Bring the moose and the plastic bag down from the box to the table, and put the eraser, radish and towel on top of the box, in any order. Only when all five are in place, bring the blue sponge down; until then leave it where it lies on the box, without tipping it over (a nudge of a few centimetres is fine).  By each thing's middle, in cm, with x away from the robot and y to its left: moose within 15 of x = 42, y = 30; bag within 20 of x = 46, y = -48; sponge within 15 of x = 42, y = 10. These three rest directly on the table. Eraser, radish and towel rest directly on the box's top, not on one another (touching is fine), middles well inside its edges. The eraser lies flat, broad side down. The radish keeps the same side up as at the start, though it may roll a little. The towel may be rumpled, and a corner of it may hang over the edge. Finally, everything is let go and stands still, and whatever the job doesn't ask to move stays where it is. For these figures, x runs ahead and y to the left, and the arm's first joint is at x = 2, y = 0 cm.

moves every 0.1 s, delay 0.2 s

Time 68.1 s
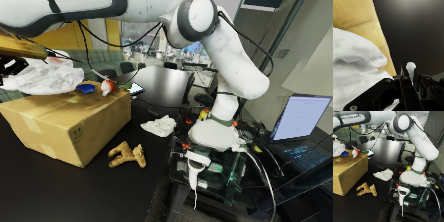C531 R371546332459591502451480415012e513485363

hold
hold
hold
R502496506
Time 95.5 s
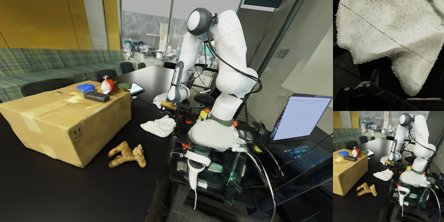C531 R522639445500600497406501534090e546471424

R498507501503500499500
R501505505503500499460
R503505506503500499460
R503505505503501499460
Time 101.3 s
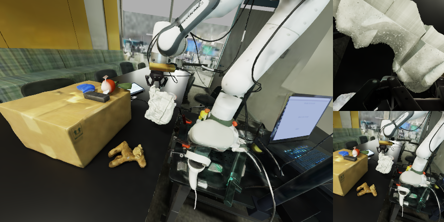C531 R488561406501600501404501472041e584439365

R450449431498464500490
R449450432497464499490
R446451432497463499490
R444453433497463498490
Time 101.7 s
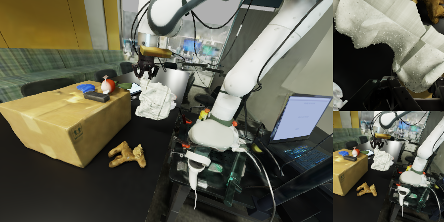C531 R474545386499600502419501441041e585439363

R441456435498464499490
R439458436499464499490
R434465439499465501490
R429470440499466502490
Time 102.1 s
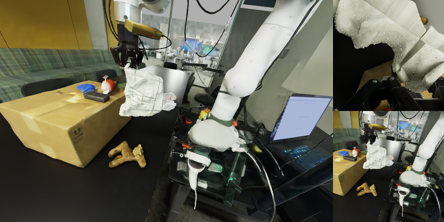C531 R459531364498600500444499417041e577440366

R423478442499468504490
R419483443499470506490
R417487443499471507490
R415488442499472508490
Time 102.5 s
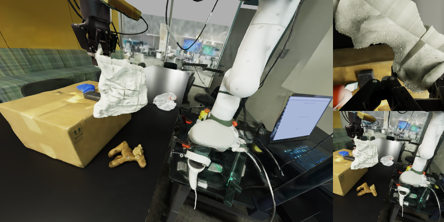C531 R440522345492600498473496404041e562443369

R412490444500473509490
R410491446500473510490
R406500461500477513490
R403509476499481516490
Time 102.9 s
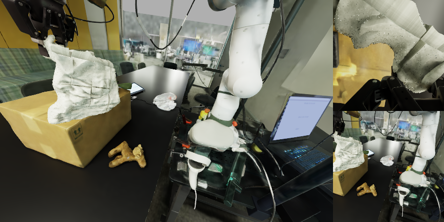C531 R417517328483598494500494400041e543452371

R406522498499488518490
R410531512499492520490
R421539522499496519490
R432542525500497517490
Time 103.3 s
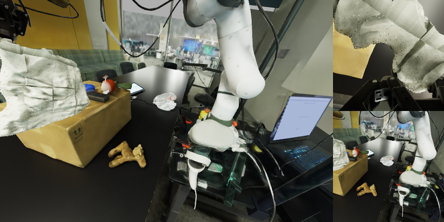C531 R393521325469594488515493401041e527465371

R443545525501498515490
R449547525502498515490
R455552525503498514490
R459558524503498514490
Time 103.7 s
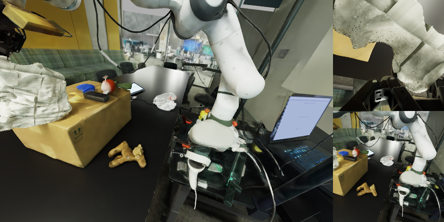C531 R375533333455588486516492402041e518475373

R463561522503498513490
R466562520503498514490
R470561519503498513490
R472560517503498513490
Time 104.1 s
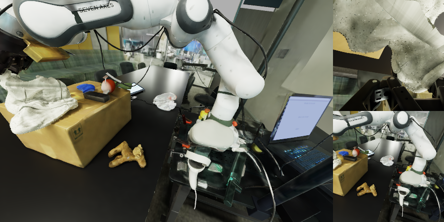C531 R366548340447583486516493401041e514483376

R478551514504497510490
R485550512505497507490
R494548507506497503490
R498546506506497501490
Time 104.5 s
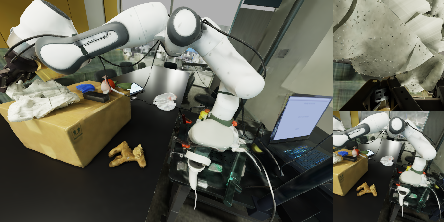C531 R357558345435575485515493401041e509493377

R501539505507497500463
R503534504507497499465
R503529503507497500540
R503526502507497500540
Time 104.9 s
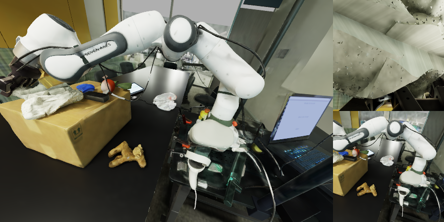C531 R355563346434574484515492401033e508497377

R503525502507497500540
R502520500506497500535
R501509496504497501525
R499498494502498502515
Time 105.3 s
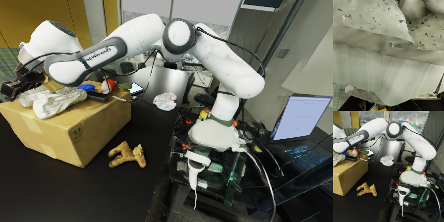C531 R356569348436575486516496401057e508499377

R499494496501499502505
R499494499
R500495502
R500496503
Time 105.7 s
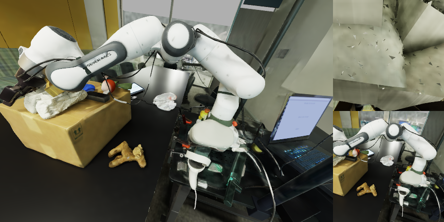C531 R356571346435574487518498402077e507500376

R501497502
R501498501
hold
R502501500
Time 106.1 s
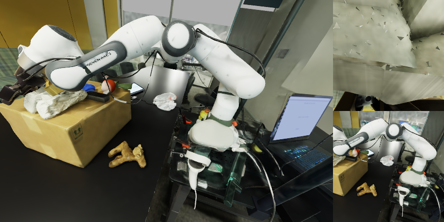C531 R356570346434574487518499402077e507500376

R502501500
R502501500
R502501500
R502501500
R502501500
R502501500
R502501500
R502501500
hold
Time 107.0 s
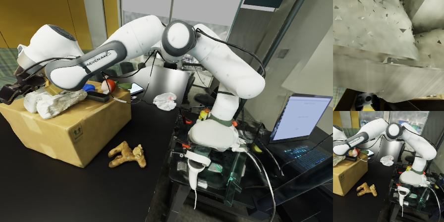C531 R356569346434574487518499402077e507499376

hold
hold
hold
hold
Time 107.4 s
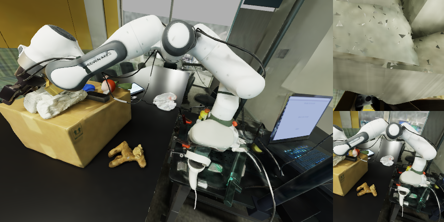C531 R356570347434574487518499402077e507499376

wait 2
R503494501
R506487502
R516469507499502498500
R525454512499503496500
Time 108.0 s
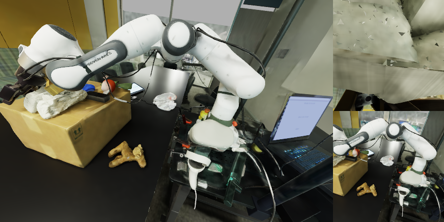C531 R356569347434574487518499402077e508496377

R538443528496510490514
R549438541494517484514
R555445556492526479511
R558454565491532475500
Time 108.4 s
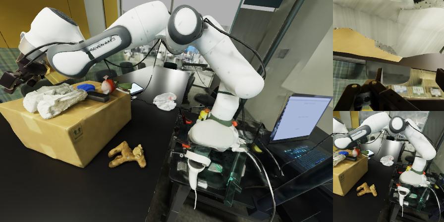C531 R361557352437577490511496401084e512487379

R555471571492537475500
R548484575494540476500
R539501577496540480500
R529512576498539482500
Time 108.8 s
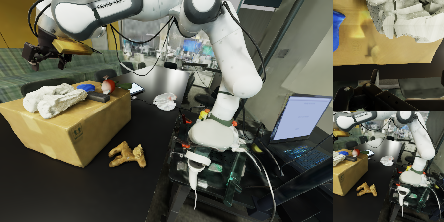C531 R379543378460592505471492405090e522471383

R515525565498531488500
R503534554499524492500
R490536531498513496500
R483534514498506499500
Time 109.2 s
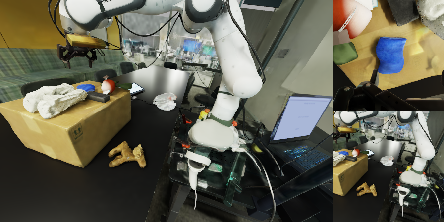C531 R392547403481597517437501422090e523470385

R480523499
R480512493498499502500
R481504490498499503500
R481500490498498503500
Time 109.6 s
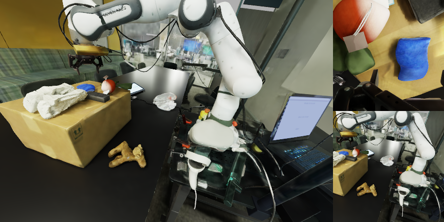C531 R392555409485597518432503427090e521474386

R482501490498498503500
R483502490498498503500
R484502490498498502500
R486500493499498502500
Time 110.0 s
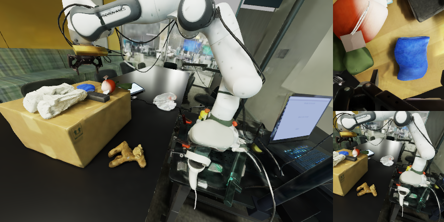C531 R392555409485597518432503427090e520475386

R489497498
R494496501
R498496503
R501497503
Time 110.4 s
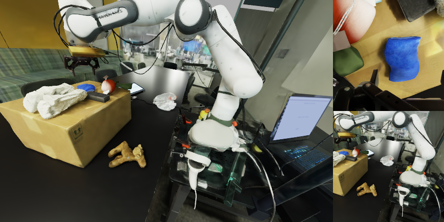C531 R387556406483597516433500426090e518477386

R503499502
R504500502
R504500501
R504500500
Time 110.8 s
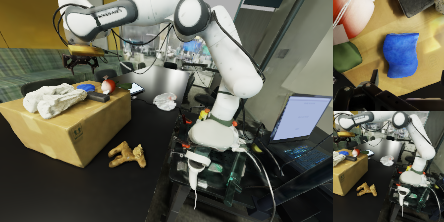C531 R387555407482597516434500425090e518478386

R504500500
R503500500
R503500500
R502500500
R502500500
R502500500
R502500499
R502499500
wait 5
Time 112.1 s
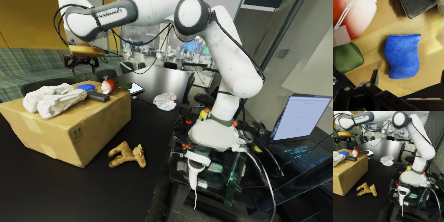C531 R388555407483597516433501425090e518478386

hold
hold
hold
hold
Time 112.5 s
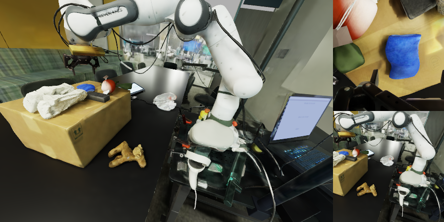C531 R388555407483597516434501425090e518477386

R498506501499499500500
R497512503
R494529506497494500500
R489544508495490501500
R484554509495491502500
R480559508496494502500
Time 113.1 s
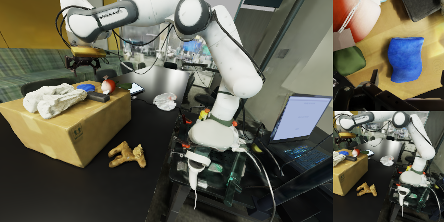C531 R389558408484598515435501424090e518478387

R479551506498497503500
R478540502498498503500
R478527500499499504500
R479519501499499504500
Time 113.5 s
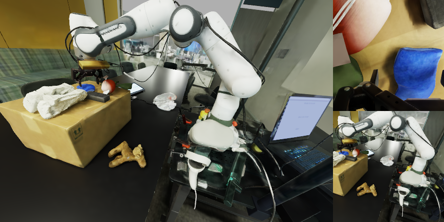C531 R388575410485598510440499420090e515485390

R481511500500499504500
R483507500500499504500
R484504500500499503500
R485504499500499503500
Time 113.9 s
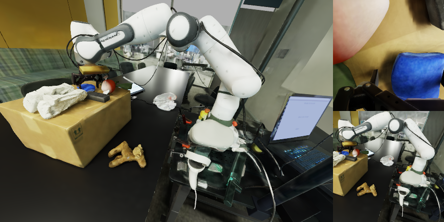C531 R387579411485598510440499420090e513488390

R486504499500499503460
R487505499500499503460
R488504500500499503460
R490502501500500502460
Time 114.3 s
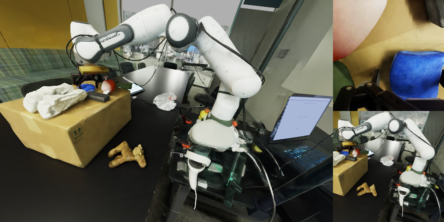C531 R386580410484598509440498420077e513490390

R493503500500500501460
R496504500500500501460
R499503500501500500460
R501503500
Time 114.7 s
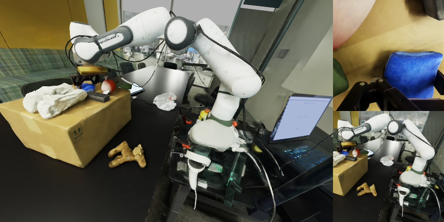C531 R383579410482598509440496420066e512492390

R501502500
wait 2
R502494500
R503487499
R507471498
R510455498
R513450498
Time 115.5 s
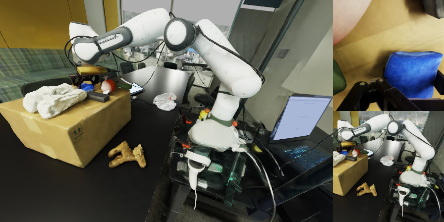C531 R383580410482598509441496420066e512492390

R516450499
R519463499500501497490
R520476499499501496490
R519485499499501496490
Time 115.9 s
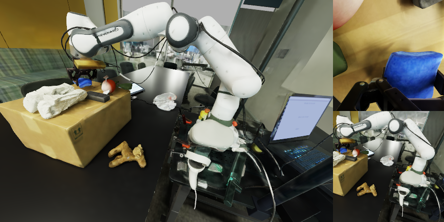C531 R381569410478597511441496419066e513489390

R518489499499501496490
R517489500499501496490
R517487500499501497490
R515487500499501497490
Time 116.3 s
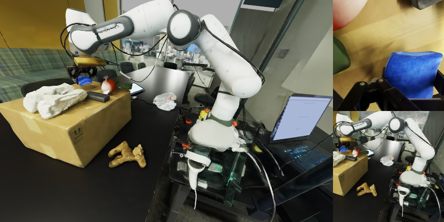C531 R382568410479597511441496419066e514487389

R512489500
R508493499
R503498498
R500502498
